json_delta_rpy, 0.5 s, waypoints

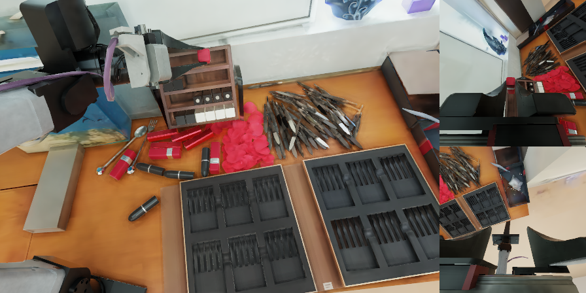R 273 -354 301, 46 -1 -89, 0 -100 1, 87. L 391 152 245, 41 -90 -13, -67 -20 -71, 20. Camera 56 13 554, 47 19 -86, 21 -97 -10

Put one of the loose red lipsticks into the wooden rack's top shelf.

{"right": {"position": {"x": 0.1, "y": 0.0, "z": 0.1}}, "left": {"position": {"x": 20.0, "y": -18.9, "z": -10.0}, "rotation": {"roll": 0.6, "pitch": -4.2, "yaw": 0.0}, "grip": 0.07}}
